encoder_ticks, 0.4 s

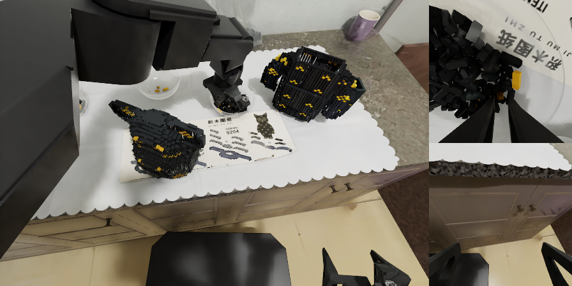R joints 60 7 -8 -119 -2 -3 2, 219 -285 -1, 85 -12 -52, -3 -98 17, 99. L joints 79 7 -114 40 -5 -69 8, 650 15 28, 6 11 -99, -61 79 5, 15. Torso joints 95. Base. Camera 218 26 502, 50 0 -87, 2 -100 1
2729,2128,1960,694,2025,2011,2067,99,2943,2123,746,2498,1992,1266,2134,15,95,0,0,2048

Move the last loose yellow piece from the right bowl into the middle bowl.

2729,2128,1960,694,2025,2011,2067,99,2936,2123,761,2498,1986,1262,2134,16,95,0,0,2048
